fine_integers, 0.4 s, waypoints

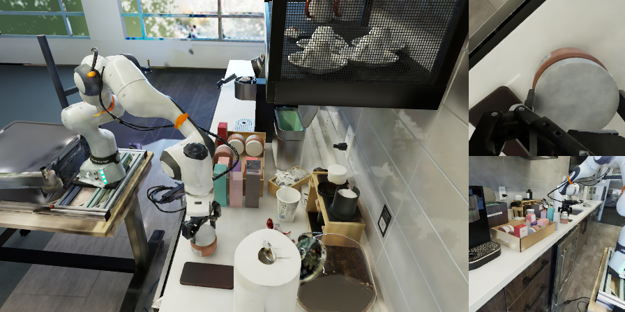R 538 -406 61, -1 1 -100, 61 80 0, 84. Camera 729 -1108 862, -10 83 -55, 99 12 0
53768,-40606,6074,-10020,-29695,-92,8419

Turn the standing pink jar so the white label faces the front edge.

60451,-40988,8231,-16046,-26942,-17,4461
